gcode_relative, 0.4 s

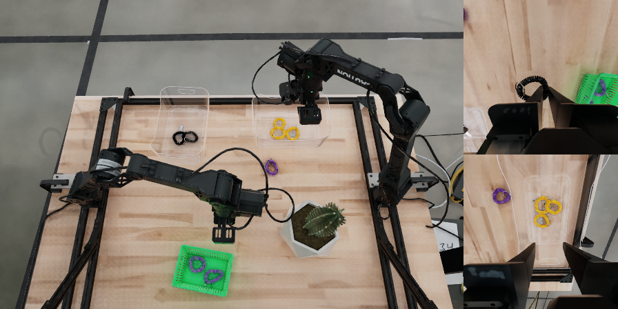R 249 -211 155, -1 -2 -100, 100 0 -1, 44. L -72 32 86, -2 -4 -100, -100 3 2, 8. Camera -298 -3 1024, 41 2 -91, 0 -100 -2

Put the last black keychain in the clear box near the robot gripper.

T1 G91 G1 X0.0 Y0.0 Z0.0 A0.0 B0.0 C0.0 S44.7
T2 G91 G1 X71.4 Y32.8 Z54.4 A-5.9 B4.1 C13.1 S0.0
